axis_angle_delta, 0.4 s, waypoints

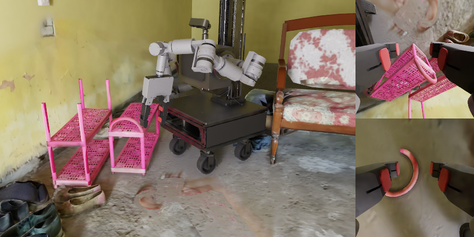R -459 -423 77, -42 -7 -91, -17 99 0, 106. L 405 38 387, 10 -15 -98, 99 8 9, 106. Camera 1239 1547 1042, -52 -78 -34, -83 56 0

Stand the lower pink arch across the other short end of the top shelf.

right position: -0.4 0.6 -5.5; gripper: 10.6
left position: 0.0 0.0 0.0
